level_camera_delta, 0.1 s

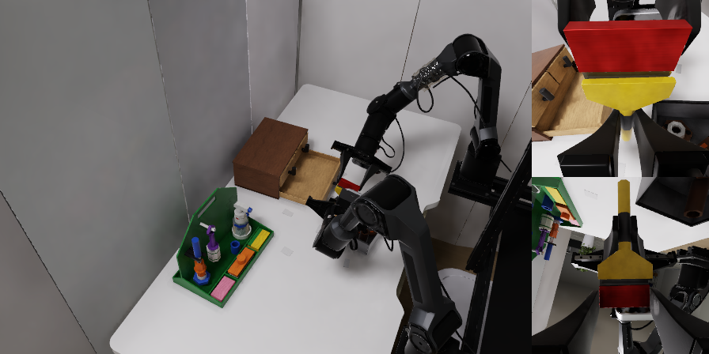R 215 871 844, -43 38 -82, 90 27 -35, 52. L 193 942 838, 23 38 90, 90 26 -34, 13. Camera 1046, 0 71 70, 100 0 0

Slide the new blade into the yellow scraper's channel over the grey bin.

R500500500500500500490 L500500500500500500488
